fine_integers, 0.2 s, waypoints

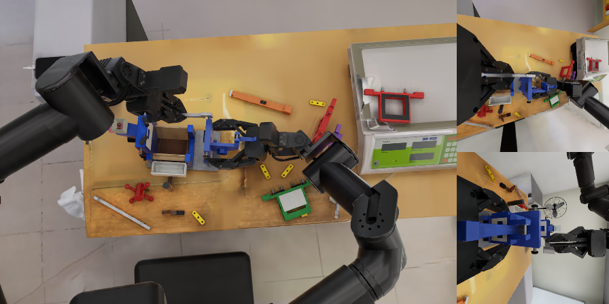R 452 -141 86, 13 96 -27, 99 -13 0, 80. L 503 -85 198, -5 -43 -90, -99 12 0, 8. Camera 206 -187 1113, 21 -1 -98, -6 -100 0
45207,-14086,8583,-15156,-13223,-11506,7966,50317,-8509,19798,18424,-20766,4178,805

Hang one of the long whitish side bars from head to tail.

45185,-14075,8568,-15171,-13218,-11507,3861,50290,-8723,19615,18592,-20976,3995,0
